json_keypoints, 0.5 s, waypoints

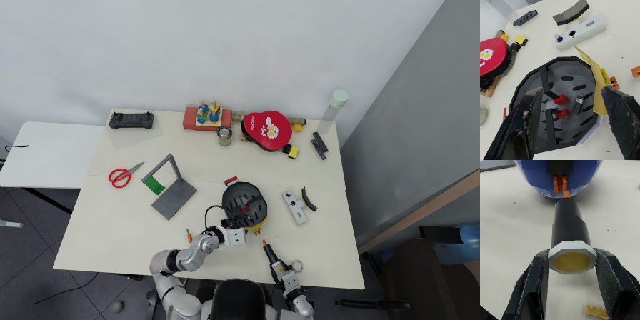R 182 -126 58, 82 49 -29, 51 -86 -1, 36. L 286 8 191, 53 -69 -49, -82 -26 -51, 50. Camera 46 19 1061, 49 2 -87, 7 -100 2
{"right": {"points": [83.7, -184.6, 93.0, 168.1, -102.0, 58.0, 196.5, -149.8, 57.7]}, "left": {"points": [222.6, 91.0, 250.0, 257.4, -1.6, 173.6, 314.5, 16.8, 209.3]}}

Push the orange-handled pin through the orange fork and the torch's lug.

{"right": {"points": [82.8, -180.9, 92.8, 169.6, -102.4, 58.4, 192.4, -140.2, 57.9]}, "left": {"points": [224.2, 120.7, 229.5, 285.6, 37.5, 159.3, 333.9, 80.2, 185.4]}}
